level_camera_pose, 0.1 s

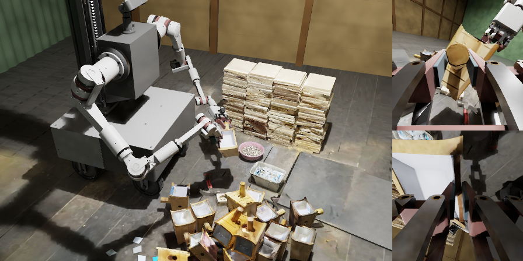R 112 1109 1531, 30 78 56, -95 29 11, 9. L 162 1107 1653, 26 -3 -96, -93 -27 -24, 27. Camera 1412, 0 56 83, 100 0 0
R528777633530578556405529511009 L541777663526497404407473476027

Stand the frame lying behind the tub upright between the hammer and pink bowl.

R528776634527583548404528505000 L540780665527492404408468476022
